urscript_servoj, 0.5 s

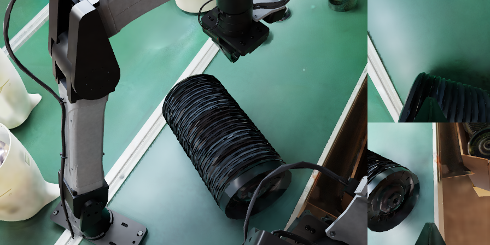R joints 92 103 87 -52 43 96, 97 9 177, 67 30 -68, -4 -90 -43, 0. L joints -26 116 111 -86 -11 -6, 357 258 154, 9 17 -98, -34 -92 -19, 0. Camera -114 -41 706, 43 45 -78, 48 -85 -22
servoj([1.6096, 1.7933, 1.5109, -0.9062, 0.7425, 1.6724]) # right
rq_move(255) # right
servoj([-0.4621, 2.0177, 1.9430, -1.4957, -0.1922, -0.1090]) # left
rq_move(255) # left

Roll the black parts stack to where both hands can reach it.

servoj([1.6607, 2.0166, 1.7167, -0.8244, 0.8420, 1.7586]) # right
servoj([-0.4945, 2.1220, 1.9680, -1.4986, -0.2087, -0.1135]) # left
